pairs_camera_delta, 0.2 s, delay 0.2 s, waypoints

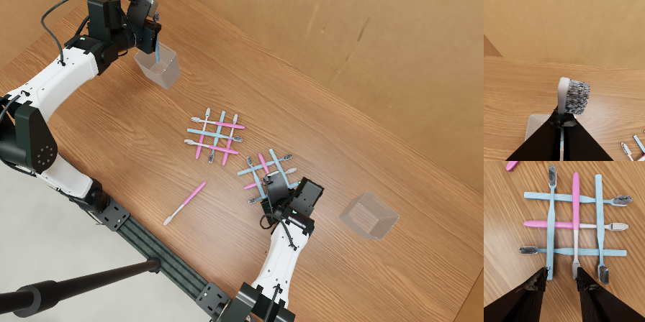R 96 111 884, -15 -15 98, 92 -38 9, 31. L -236 -372 843, 46 -52 72, 83 54 -14, 4. Camera 946, 1 -26 -97

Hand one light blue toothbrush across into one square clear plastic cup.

R: position x=-10 y=+15 z=+17 rotation rx=-2.5 ry=-1.6 rz=+0.3 grip=+1 | L: position x=+0 y=+18 z=+47 rotation rx=-1.7 ry=-0.4 rz=+1.0 grip=-4
